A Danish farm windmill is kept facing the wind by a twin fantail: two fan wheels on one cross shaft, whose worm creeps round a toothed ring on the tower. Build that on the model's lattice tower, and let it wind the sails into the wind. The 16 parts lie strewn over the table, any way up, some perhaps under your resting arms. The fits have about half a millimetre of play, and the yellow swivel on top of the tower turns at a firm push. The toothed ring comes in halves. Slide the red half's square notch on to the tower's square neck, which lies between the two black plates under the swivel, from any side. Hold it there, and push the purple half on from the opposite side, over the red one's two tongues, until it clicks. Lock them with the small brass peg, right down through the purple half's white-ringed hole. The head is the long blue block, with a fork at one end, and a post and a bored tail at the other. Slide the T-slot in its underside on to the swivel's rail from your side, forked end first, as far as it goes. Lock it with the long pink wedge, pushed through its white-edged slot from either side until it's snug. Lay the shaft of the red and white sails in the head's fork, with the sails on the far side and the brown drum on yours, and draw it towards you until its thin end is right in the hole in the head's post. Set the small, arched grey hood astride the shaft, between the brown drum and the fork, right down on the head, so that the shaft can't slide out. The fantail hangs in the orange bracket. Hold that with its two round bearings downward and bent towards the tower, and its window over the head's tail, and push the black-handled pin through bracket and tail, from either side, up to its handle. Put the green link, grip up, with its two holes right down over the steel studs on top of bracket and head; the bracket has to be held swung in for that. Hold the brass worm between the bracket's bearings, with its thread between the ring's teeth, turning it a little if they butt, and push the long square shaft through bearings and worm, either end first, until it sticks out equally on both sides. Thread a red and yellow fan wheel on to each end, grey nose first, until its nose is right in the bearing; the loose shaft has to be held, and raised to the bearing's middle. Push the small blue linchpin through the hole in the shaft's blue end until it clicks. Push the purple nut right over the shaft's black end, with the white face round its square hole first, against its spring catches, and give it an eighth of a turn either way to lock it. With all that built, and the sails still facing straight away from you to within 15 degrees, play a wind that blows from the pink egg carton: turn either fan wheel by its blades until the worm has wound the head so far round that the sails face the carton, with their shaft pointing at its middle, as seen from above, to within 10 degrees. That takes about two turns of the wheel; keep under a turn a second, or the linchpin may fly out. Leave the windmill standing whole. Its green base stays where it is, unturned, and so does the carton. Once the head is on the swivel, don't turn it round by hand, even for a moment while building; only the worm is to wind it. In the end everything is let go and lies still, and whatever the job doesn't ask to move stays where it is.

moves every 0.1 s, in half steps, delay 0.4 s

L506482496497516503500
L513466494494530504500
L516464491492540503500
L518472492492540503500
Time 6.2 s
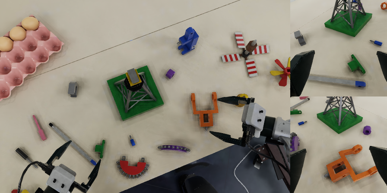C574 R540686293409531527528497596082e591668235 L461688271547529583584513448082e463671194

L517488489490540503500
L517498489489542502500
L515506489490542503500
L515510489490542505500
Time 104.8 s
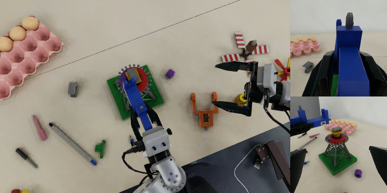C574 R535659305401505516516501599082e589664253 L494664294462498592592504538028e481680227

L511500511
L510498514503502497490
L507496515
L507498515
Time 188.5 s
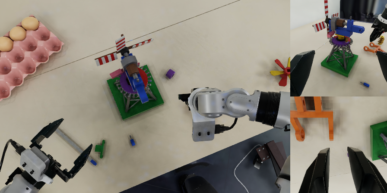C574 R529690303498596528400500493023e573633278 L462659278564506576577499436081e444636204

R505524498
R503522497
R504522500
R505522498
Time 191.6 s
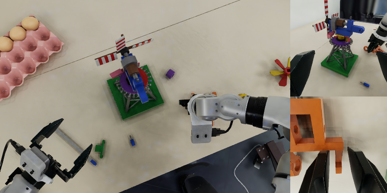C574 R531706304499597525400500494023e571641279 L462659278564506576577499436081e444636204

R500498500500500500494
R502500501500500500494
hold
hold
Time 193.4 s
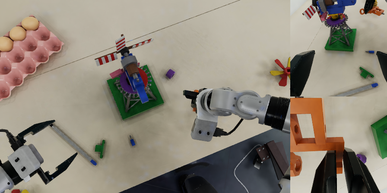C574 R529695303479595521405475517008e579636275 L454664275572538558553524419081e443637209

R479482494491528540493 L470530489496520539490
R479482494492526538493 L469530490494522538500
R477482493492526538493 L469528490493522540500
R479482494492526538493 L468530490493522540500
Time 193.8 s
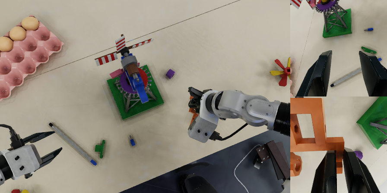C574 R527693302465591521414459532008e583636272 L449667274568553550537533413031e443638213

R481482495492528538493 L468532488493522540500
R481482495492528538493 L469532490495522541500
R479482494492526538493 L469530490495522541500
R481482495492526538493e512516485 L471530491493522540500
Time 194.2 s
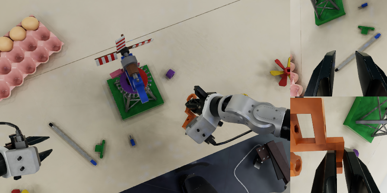C574 R524691301449583524432445548008e586636270 L444671273560570540517538409026e443639217

R481480495492526538493e511518487 L471530491494522538500e502486518
R480476497495528536493 L471530491494522538500e502484516
R475472497496526539493 L470534489493522540500
R479480494494526538493 L467536485491522540500
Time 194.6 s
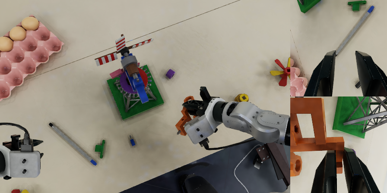C574 R522690300437572530454435561008e588637267 L438676271545583531496537407026e443639220

R481482493492526538493 L468532488493522540500
R481482493493526536493 L467530492495522541500
R481482493493526536493 L471532493495524541500
R482482491492526538494 L469532492495524541500
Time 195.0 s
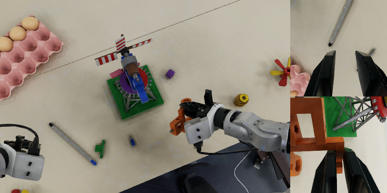C574 R520687299429559539480431569008e590640265 L433680270528593525475532409026e444638223

R482482491492526538493 L469532492495522541500
R482480491492526538493 L468532494495522541500
R482478491492524538494 L467534498497522542500
R486480492493526536494 L466536500497522542500
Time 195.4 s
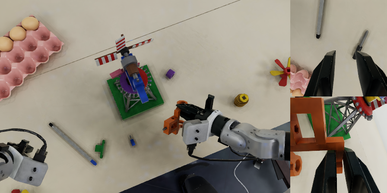C574 R517685298425545549507432573008e590645264 L428686269508598520457522412026e443637222

R484480492493526536494 L469542503498518533500
R484480492492524538494 L473544509500512523500
R486482492493524536494 L485532507499506513500
R488482493492526538494 L490516503500502506500
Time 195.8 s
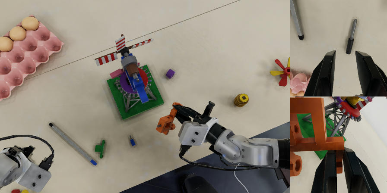C574 R514683298426532560533440573008e589651263 L423692267489598517442508419026e443638221

R488482493493526536493 L496504500
R490482492493526536493
R488480493495526536494e469554469
R488480491495526536494e463554467
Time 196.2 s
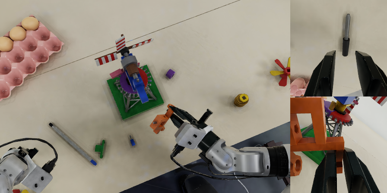C574 R512681297431519570556454568008e586660261 L419699268478596518436500423026e444641221

R491478495495526535494
R491478495495526535494
R488482498495526536494
R487482499495526536494
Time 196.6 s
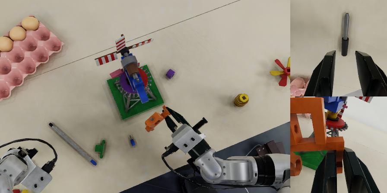C574 R509679296441510580575472559008e580669257 L419699268478596518436500423026e444641221

R489488506497516525494
R490492509499508513494
R492492510500502506494
R488492508500500506494
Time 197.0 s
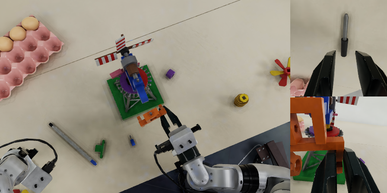C574 R507676296455502589589491545008e573676253 L419699268477596518436499423026e444641221

R488494508498500506494
R486496508500500506494
R489496502498498506494
R490496498498496506494
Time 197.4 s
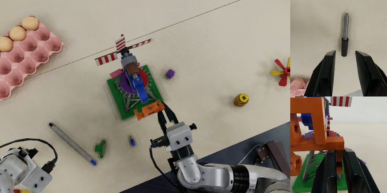C574 R506675299461499592592497539008e569678252 L419699268477596518436499423026e444641221

R491492495500496504493
R492492493
R493492491
R493492491
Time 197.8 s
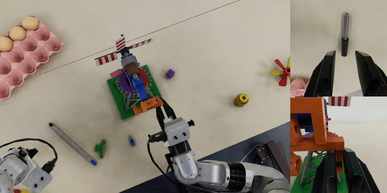C574 R505675301462500593593498538008e567678253 L419699268477596518436499423026e444641221

R495492492
R496494494
R497498497
hold
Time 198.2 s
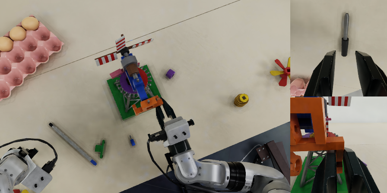C574 R505675301462499593593498538008e567678253 L419699268477596518436499423026e444641221

hold
hold
hold
L495512502500500504500
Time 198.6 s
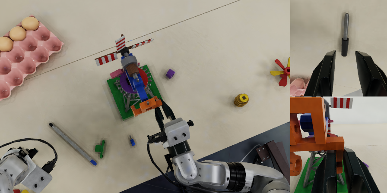C574 R505674300461498592592499539008e567679253 L419699268477596518436499423026e444641221

L493522506502500505500
L490526505503500508500
L490520498
L492516499
L496516500
L494518498
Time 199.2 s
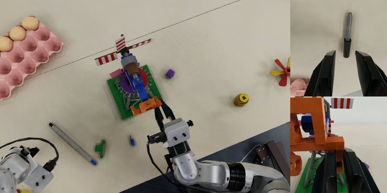C574 R504674300461498592592500539008e567679253 L419702269475595520436499423026e444642222

L493514497
L493514497
L494512498
L496508499
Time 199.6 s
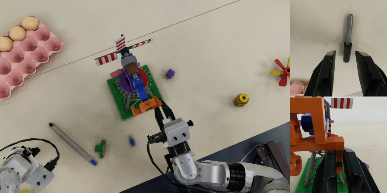C574 R504674300461498592592500539008e567679253 L418704270474594521436499424026e444644223

L496502499
L498500499500500500475
L500500500500500500475
L498502499500500500489
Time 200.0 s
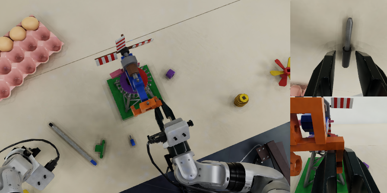C574 R504674300461498592592499539008e567679253 L417706269474594520436499423026e445645224

L498500499500500500491
L498500499500500500491
L501502498498502499491
hold
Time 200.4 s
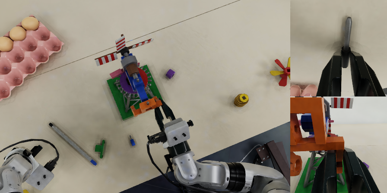C574 R504674300461498592592499539008e567679253 L417707270474594520436499423010e445645224

hold
hold
hold
L503474499
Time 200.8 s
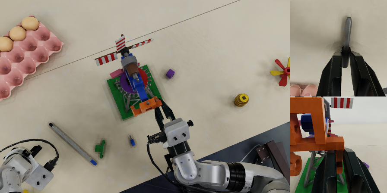C574 R504674300461498592592499539008e567679253 L417707270474594520436499423010e445645224

L503448499
L515428489503484497491
L527426480504468495491
L538444478507458494491
L542460486507456492491
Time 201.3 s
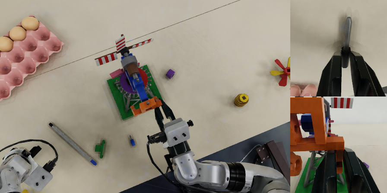C574 R504674300461498592592499539008e567679253 L416705269473594519435497424010e445644223

L536472490507454494491
L529476492507452494491
L524482492506452496491
L523486491504452495491
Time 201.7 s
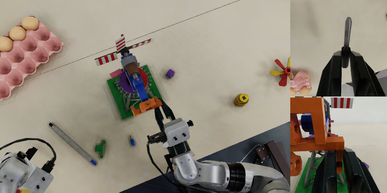C574 R504674300461498592592499539008e567679253 L419694264470595514450497413010e443639216

L520488493504452495491
L521492495504452495491
L522496498504452495491
L520496497503452497491
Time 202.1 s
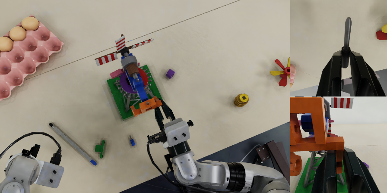C574 R504674300461498592592499539008e567679253 L424691262469595506479499402010e443638214

L517496500503452497491
L516496504505452498491
L515500506505452498491e503502531
L511502504503452499491e504498534
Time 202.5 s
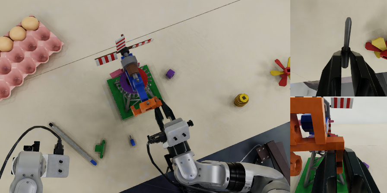C574 R504674300461498592592499539008e567679253 L428691261470595498503499400010e443640216

L513510501499450497491
L513518499500450496491
L510516506501450498491
L506516511503450499491
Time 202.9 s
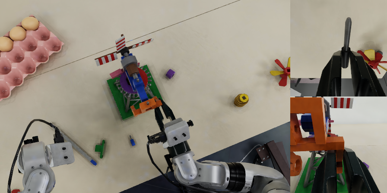C574 R504674300461498592592499539008e567679253 L431690262472596493530502405010e444642220

L501522520502454501491e517502550
L497524520502458501491e520500548
L499528515501466498491
L499530504498476499491
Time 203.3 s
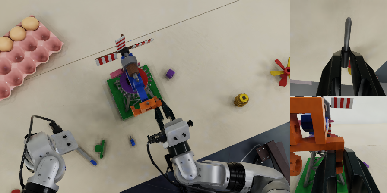C574 R504674300461498592592499539008e567679253 L434694263479597484559499419010e446644228

L496520505500486500491
L497518503500492500491
L499516502
L500516504e505498508
